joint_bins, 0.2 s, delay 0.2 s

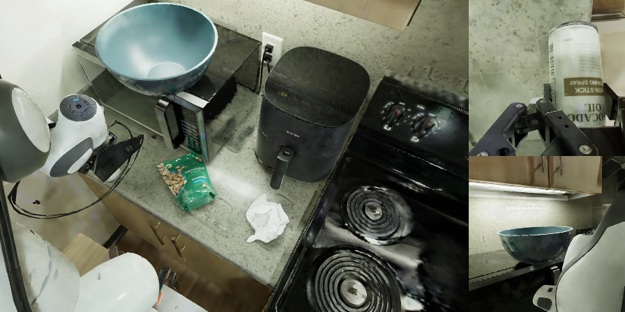R joints 64 7 -13 -149 56 168 -84, 322 359 83, 6 33 -94, -99 13 -1, 53. Camera 62 -237 900, 48 25 -84, 46 -89 0

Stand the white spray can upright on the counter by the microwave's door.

120 129 124 129 167 111 82 39
